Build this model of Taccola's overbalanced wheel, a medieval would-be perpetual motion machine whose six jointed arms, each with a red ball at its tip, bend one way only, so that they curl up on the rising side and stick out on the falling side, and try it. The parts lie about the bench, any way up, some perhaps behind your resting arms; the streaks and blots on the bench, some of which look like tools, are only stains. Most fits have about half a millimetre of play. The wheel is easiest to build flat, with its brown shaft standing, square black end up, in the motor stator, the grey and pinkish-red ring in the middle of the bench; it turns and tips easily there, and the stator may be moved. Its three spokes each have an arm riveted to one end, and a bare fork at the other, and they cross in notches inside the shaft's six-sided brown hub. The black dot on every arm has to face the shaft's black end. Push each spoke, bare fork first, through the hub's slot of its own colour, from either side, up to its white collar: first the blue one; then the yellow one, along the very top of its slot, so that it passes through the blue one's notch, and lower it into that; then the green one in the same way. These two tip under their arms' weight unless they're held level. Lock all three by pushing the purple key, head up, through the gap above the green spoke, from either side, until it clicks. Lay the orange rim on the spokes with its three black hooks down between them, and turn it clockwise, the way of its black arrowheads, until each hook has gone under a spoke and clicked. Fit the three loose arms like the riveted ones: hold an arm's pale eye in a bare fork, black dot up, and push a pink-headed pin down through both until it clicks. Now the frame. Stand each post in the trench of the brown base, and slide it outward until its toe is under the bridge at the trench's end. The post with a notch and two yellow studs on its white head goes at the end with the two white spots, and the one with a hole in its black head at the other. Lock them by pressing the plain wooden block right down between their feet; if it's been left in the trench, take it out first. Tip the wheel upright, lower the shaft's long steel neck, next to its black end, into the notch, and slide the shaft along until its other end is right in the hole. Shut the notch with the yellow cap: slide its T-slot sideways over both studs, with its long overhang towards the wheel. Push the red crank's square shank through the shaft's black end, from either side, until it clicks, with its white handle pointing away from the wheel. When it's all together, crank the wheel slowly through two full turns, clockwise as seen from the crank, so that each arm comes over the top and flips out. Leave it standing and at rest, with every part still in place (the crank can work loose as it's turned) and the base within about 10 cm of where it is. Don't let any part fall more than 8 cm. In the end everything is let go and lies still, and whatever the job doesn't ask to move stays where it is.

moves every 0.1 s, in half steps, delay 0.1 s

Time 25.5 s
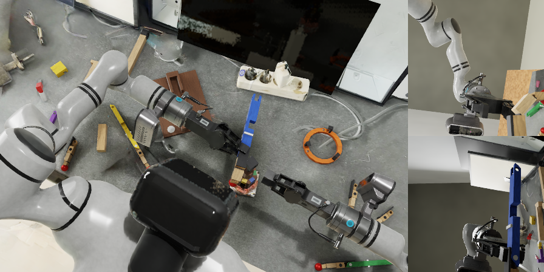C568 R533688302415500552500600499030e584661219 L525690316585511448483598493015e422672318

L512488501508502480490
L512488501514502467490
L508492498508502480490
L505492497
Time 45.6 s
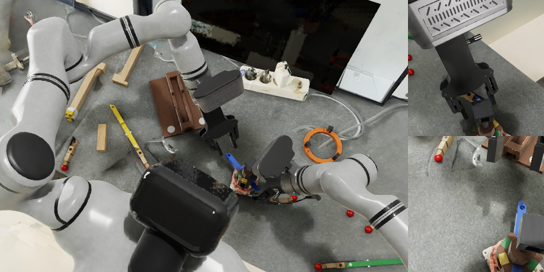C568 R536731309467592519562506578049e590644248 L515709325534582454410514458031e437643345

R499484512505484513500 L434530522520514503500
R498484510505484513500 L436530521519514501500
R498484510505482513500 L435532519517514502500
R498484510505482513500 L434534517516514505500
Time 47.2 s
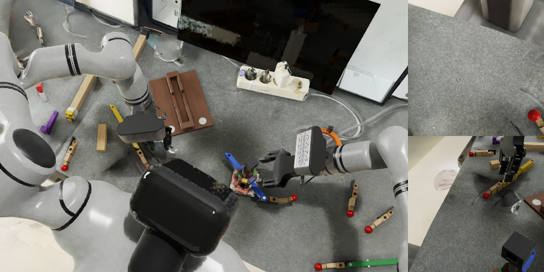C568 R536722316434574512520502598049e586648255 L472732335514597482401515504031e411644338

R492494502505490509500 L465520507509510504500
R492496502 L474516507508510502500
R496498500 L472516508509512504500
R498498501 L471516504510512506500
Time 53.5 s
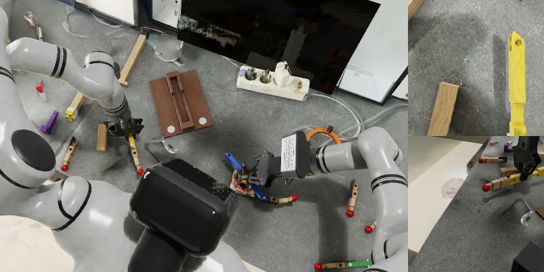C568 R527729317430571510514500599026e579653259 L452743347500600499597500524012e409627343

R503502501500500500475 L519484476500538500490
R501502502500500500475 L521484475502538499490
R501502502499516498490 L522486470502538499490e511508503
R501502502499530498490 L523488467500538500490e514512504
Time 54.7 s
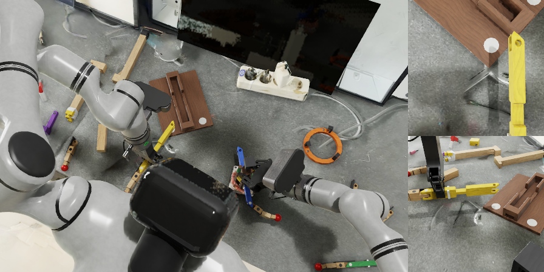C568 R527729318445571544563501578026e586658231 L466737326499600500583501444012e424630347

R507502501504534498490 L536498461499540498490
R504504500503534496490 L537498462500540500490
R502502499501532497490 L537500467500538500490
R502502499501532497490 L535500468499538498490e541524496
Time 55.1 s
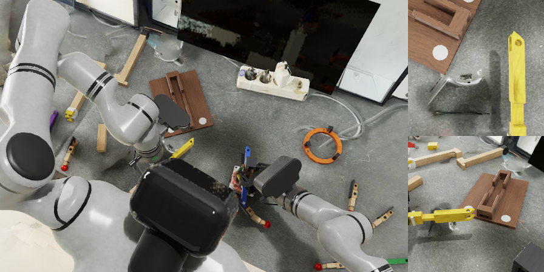C568 R528729319458571557581500559026e582662222 L473736319500600500564500423012e433634348

R502502499501534497490 L531502472500538500490e537526494
R500502500500536500490 L531504474500538500490
R500502500500520500490 L533504478500538500490
L529504482498538501490
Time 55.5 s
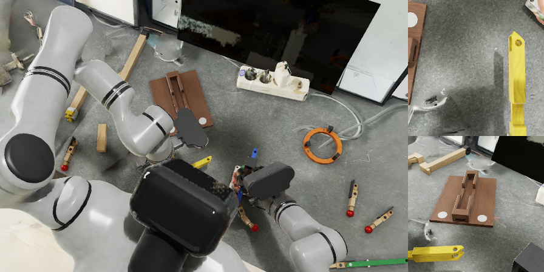C568 R528729319473571565592499539026e569672214 L480737314500600500539501408012e441637347

L527506488497538499490e527510495
L527508490499536498490e521514493
L521508493500520500490
L520506499500506500490
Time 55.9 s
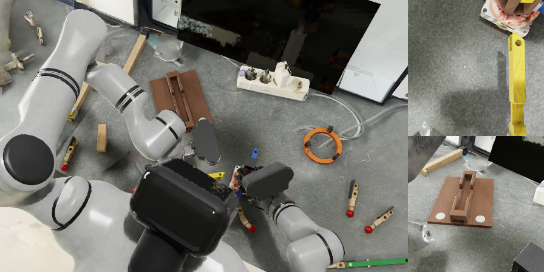C568 R528729319474571566593499538026e567673214 L485738312500600500515500401012e447638347

L516506500
L517504498
L516504496500502500490e505516493
L517504498e503518494
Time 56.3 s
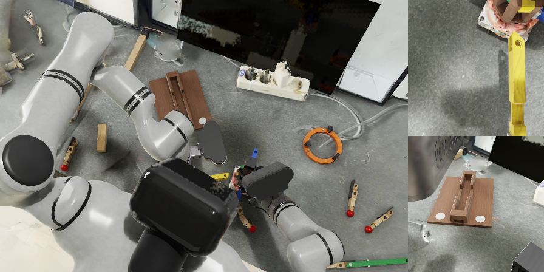C568 R528729319474571566593499538026e567673214 L488739312500600500513500401012e450639346

L511506499
L506504499
L503500496
hold
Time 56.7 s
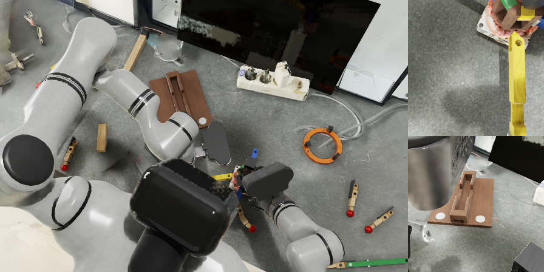C568 R528729319474571566593499538026e567673214 L490740313499600501512501401012e451642345

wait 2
L507500496
L511500494
L513500500
L514500501
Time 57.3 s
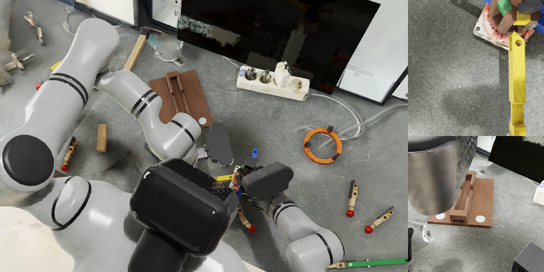C568 R528729319474571566593499538026e567673214 L491740312500600500512500401012e452642345

L513500502
L512498501499502498490
L514498501
L513500502
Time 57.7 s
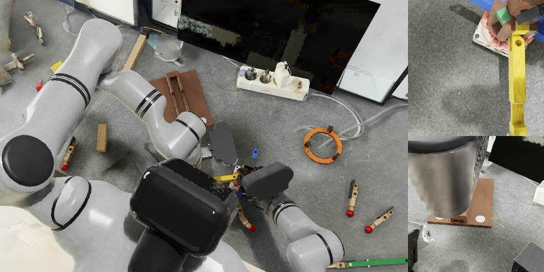C568 R528729319474571566593499538026e567673214 L493740312500600500512500401012e453642344

L514500501
L517498502
L514498501
L516500500
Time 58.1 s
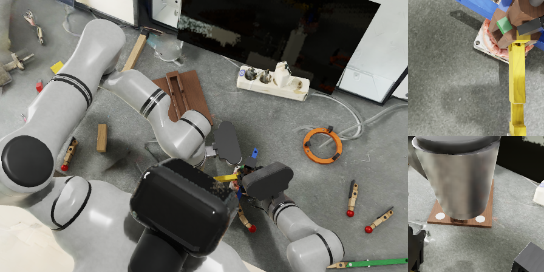C568 R528729319474571566593499538026e567673214 L495739312500600500512500401012e455641344

L519500501
L516500500
L514500501
L516500500
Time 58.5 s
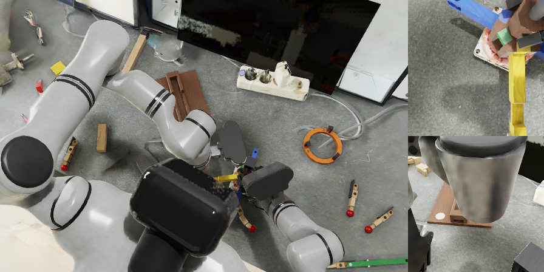C568 R528729319474571566593499538026e567673214 L498739313500600500512500401012e457641343

L513500500
L514500501
L514500501
L513500500
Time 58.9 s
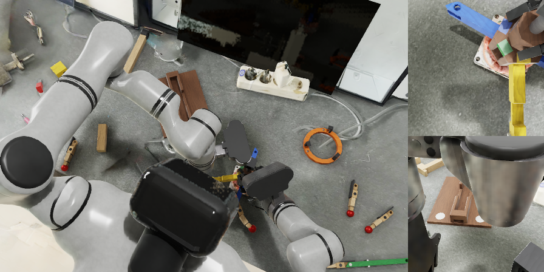C568 R528729319474571566593499538026e567673214 L500739313500600500512500401012e458641343

L514500501
L516500500
L513500500
L512500501
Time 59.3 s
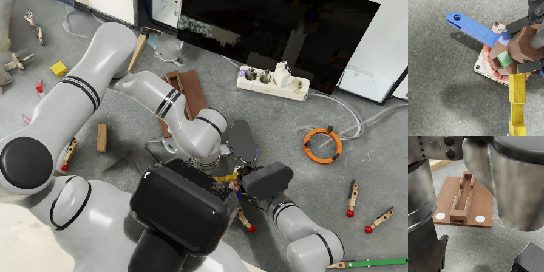C568 R528729319474571566593499538026e567673214 L503739313500600500512500401012e460641342

L514500501
L514500501
L514500501
L514500501
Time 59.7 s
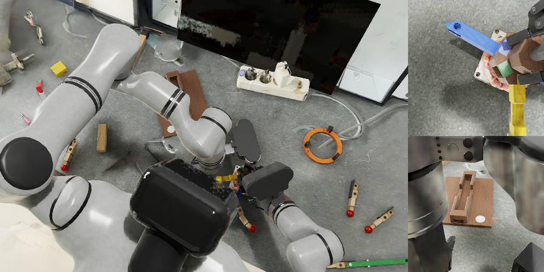C568 R528729319474571566593499538026e567673214 L506739314500600500512500401012e462641341

L513500500
L514502501
L514502501
L513500500
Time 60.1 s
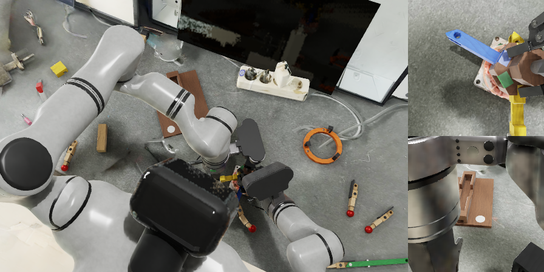C568 R528729319474571566593499538026e567673214 L508740314500600500512500401012e464641340

L514500501
L516500500
L513500500
L513500502
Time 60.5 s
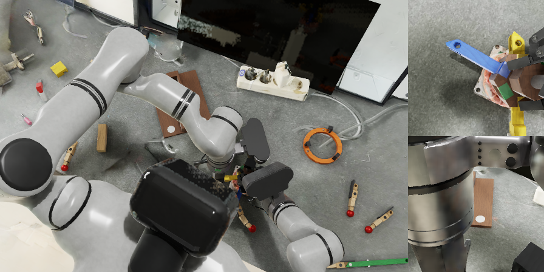C568 R528729319474571566593499538026e567673214 L511740314500600500512500401012e466641340

L514500501
L514500501
L514500501
L514500501
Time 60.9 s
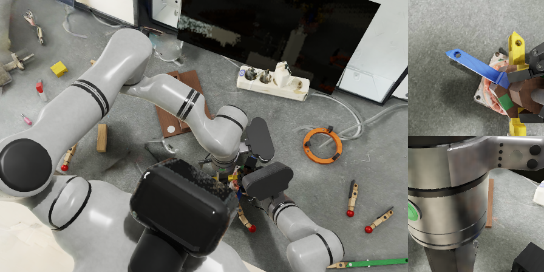C568 R528729319474571566593499538026e567673214 L513740315500600500512500401012e468641339

L513500500
L514500501
L514500501
L512500501
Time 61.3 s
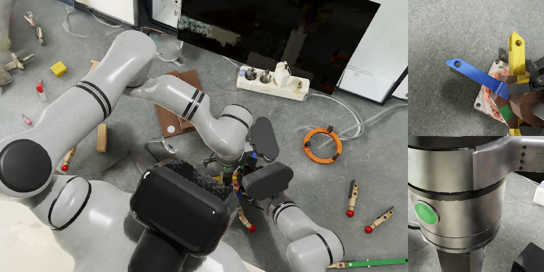C568 R528729319474571566593499538026e567673214 L516739315500600500512500401012e469641338

L507500501
L504500500
hold
hold
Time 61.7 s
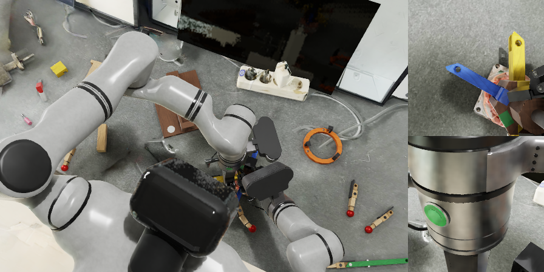C568 R528729319474571566593499538026e567673214 L517739315500600500512500401012e470641337

hold
L502500499500500500514
hold
hold
L500502500500500500491
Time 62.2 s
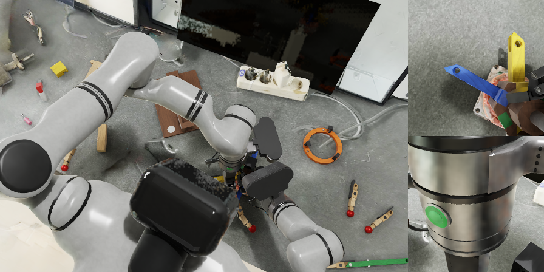C568 R528729319474571566593499538026e567673214 L517739315500600500512500401023e470641337

L500502500500500500489
L500500500500500500493
L499500503
hold
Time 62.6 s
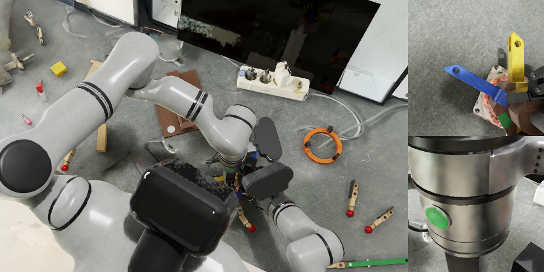C568 R528729319474571566593499538026e567673214 L517740315500600500512500401014e469641338

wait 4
L501502502502500483500
L503504501504500469500
L499504503503500464500
L499502503504500461500
L499502503504500461500
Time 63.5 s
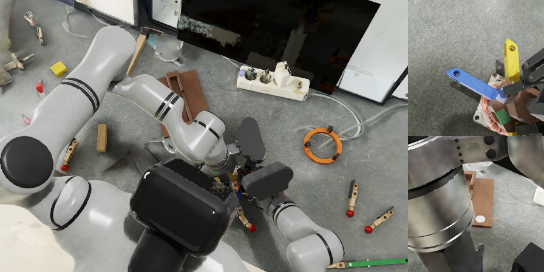C568 R528729319474571566593499538026e567673214 L518740315522598503512500401014e457644342

L501504502505500463500
L501504502505500463500
L500502500504500461500
L499502498504498461500e369562438
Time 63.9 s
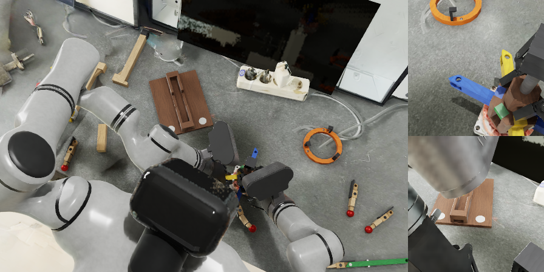C568 R528729319474571566593499538026e567673214 L518741315548588506511501401014e436653339

L499502498504498461500e355578390
L501502497500498475500
L503504496495494487500
L506500499499498494486e485516472
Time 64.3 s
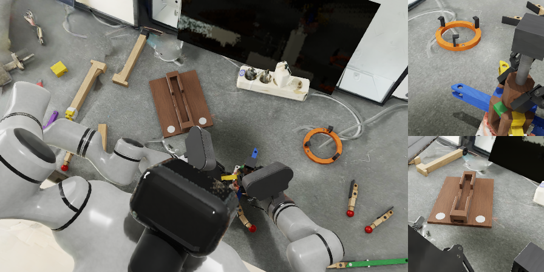C568 R528729319474571566593499538026e567673214 L519741315566575508511501401014e415664325

L504500495499500498486
L504500498500500500489
L502500499500500500489
L502500499500500500489
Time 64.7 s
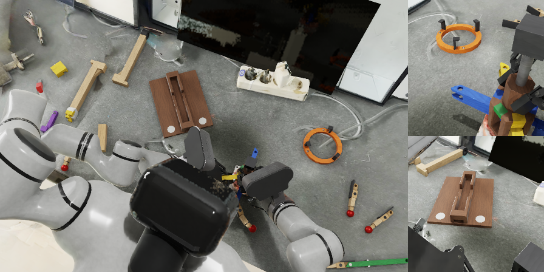C568 R528729319474571566593499538026e567673214 L520741315567574508512501401012e413666322

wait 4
L504500500
L509500500
L509500500498498501490
L509498500e503516480
L506502499e498520471
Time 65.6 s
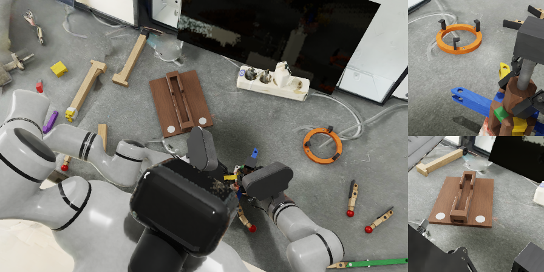C568 R528729319474571566593499538026e567673214 L521741316567574509512501401012e415667322

L503508496496498502490
L501510497
L502508499e497514474
L502506499e495514473
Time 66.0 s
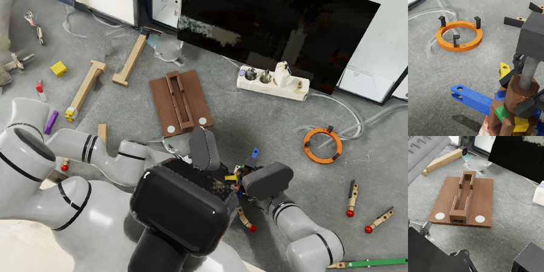C568 R528729319474571566593499538026e567673214 L521742316566575508512501401012e415669319

R497502499 L498506496
R495502498 L500500500
R495502498
R496502497
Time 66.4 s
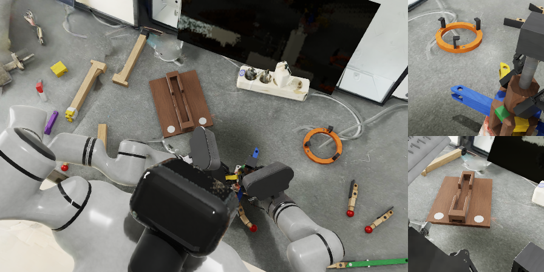C568 R529729319474571566593499537026e567673214 L522742316566575508512500401012e414670316

R496502497
R495502498
R495502498498500501514
R496502497498500501512
R496500497501500502509
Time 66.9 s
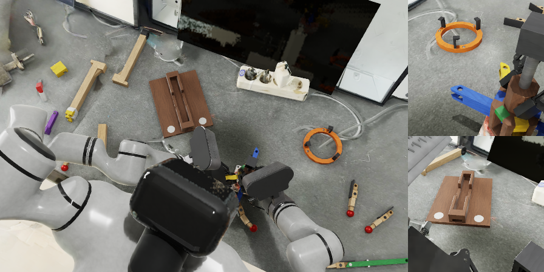C568 R529730318474571565593499537031e567673214 L522742316566575508512500401012e414670317

R498492505
R499492507
R499492507
R499492507
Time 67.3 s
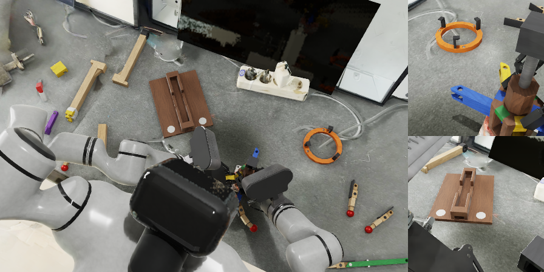C568 R528730318474571565593500537036e567673213 L522742316566575508512500401012e414670317

R499492507
R499492507
R508474489
R515456469
R536446458
R553442456
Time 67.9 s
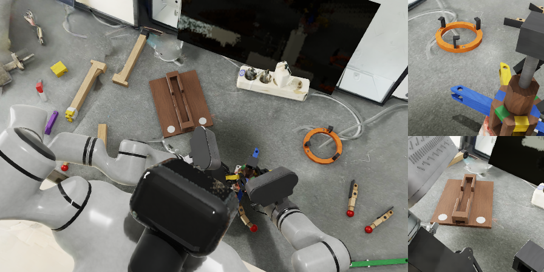C568 R529725315474570566593499538036e568671210 L522742316566575508512500401012e414670317

R563440457
R565440456
R568438457
R566436458
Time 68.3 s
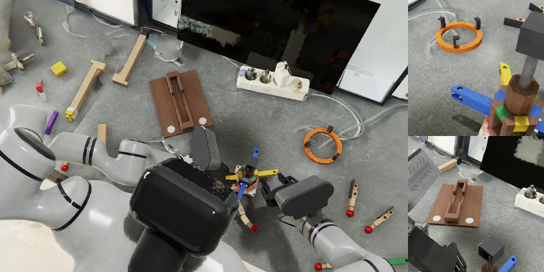C568 R542711306474570566593500537036e580656200 L522742316566575508512500401012e414670317

R565438456
R567438455
R567438455
R569440456
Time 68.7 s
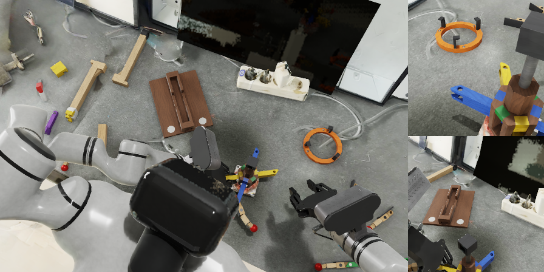C568 R555697298473570566592499539036e586635191 L522742316566575508512500401012e414670317

R540468474
R512494489495504503500
hold
hold
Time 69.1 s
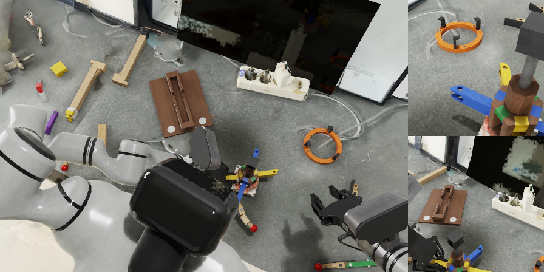C568 R562691294474571566593500537036e585624186 L522742316566575508512500401012e414670317

hold
hold
R496498502e500500500
R492494506504500503500e500500500
R484486513506500508500e501502502
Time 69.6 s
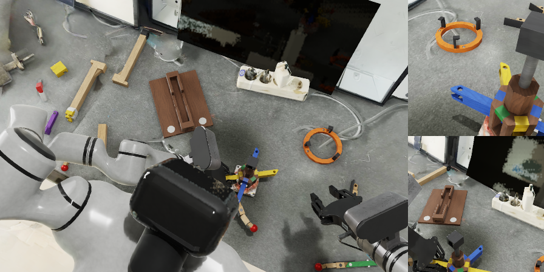C568 R562691294474571566593500537036e585624187 L522742316566575508512500401012e414670317

R477478521508502514500e503502505
R476470531510502515500e506502508
R474462537512504518500e507502510
R474456541514506522500e507502510
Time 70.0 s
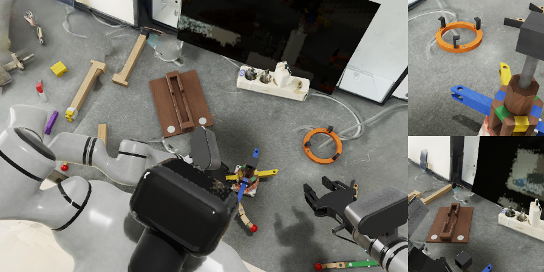C568 R557686299468564570593507536036e586624188 L522742316566575508512500401012e414670317

R477450546516508526500e508504511
R483446550515512528500e509504513
R492442552514516531500e510502515
R500440555514518531500e511502517
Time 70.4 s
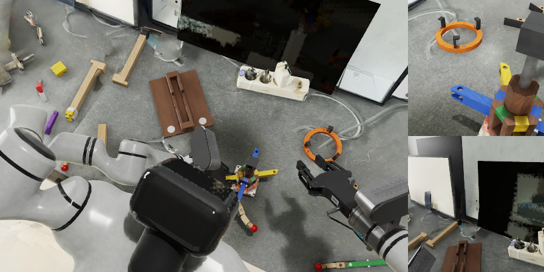C568 R553676308462549578593522531036e588625190 L522742316566575508512500401012e414670317

R514444556514520531500e512502518
R526450557513524532500e512502518
R540458553509528534500e513502520
R550468551506530533500e511502521
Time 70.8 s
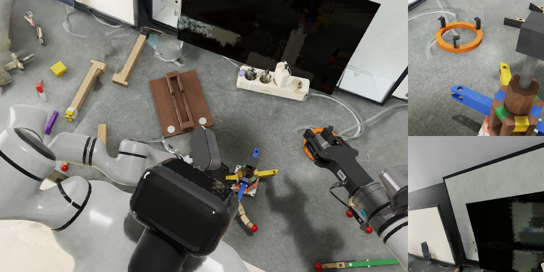C568 R556665319466534588589541519036e590625194 L522742316566575508512500401012e414670317

R564484547500534534500e512502523
R573500543496536531500e513502525
R580518534493538529500e513500525
R583538524486538528500e511498526
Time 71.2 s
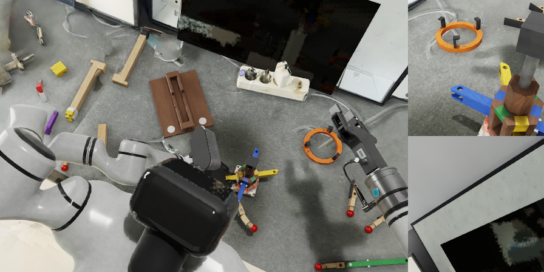C568 R569663328481528594579561498036e592625198 L522742316566575508512500401012e414670317

R584556512482538526500e511496526
R582572501477538524500e511498526
R575588487471538522500e510500527
R565600472468536524500e510500527
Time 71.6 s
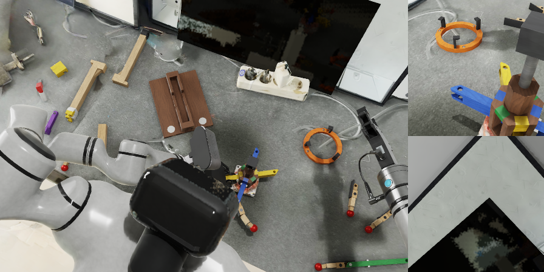C568 R586677329501540591563571468036e595624204 L522742316566575508512500401012e414670317

R552608457466534521500e509498525
R544612442462532518500e509498525
R531610431459528517500e509496525
R518608420458526518500e506496524
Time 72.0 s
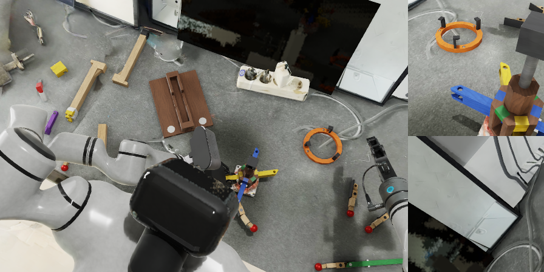C568 R597699319514564575541566436036e597624209 L522742316566575508512500401012e414670317

R506600410457522516500e506496524
R496590403457520516500e505496522
R486580398458516515500e504494520
R479568398458514515500e504494520
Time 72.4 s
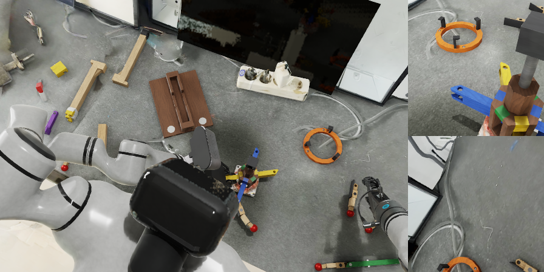C568 R598720299515586549522546414036e598623213 L522742316566575508512500401012e414670317

R476554400460512515500e504496520
R472542406464510513500e503496519
R471534411465508512500e502496517
R469524421470506512500e501496515
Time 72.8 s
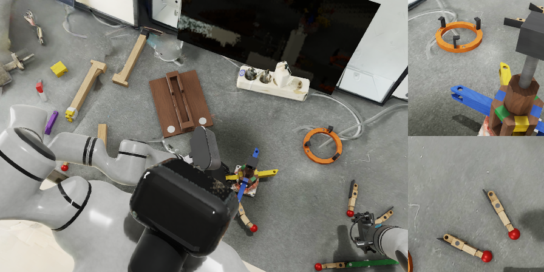C568 R592731279508597522510521403036e599622217 L522742316566575508512500401012e414670317

R470516432474504511500e502496512
R475510441478504510500e500498509
R482506453483504507500e502498508
R484504466488500504500e501498506
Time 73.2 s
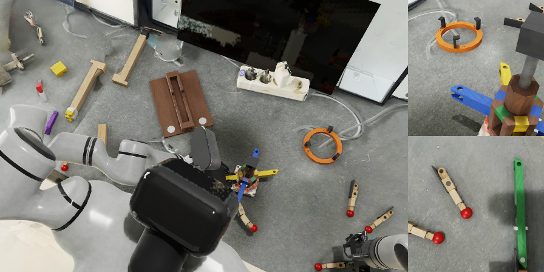C568 R586734265501600504506504400036e599621219 L522742316566575508512500401012e414670317

R492502481492500502500e500500504
R496500493e501500502
hold
hold
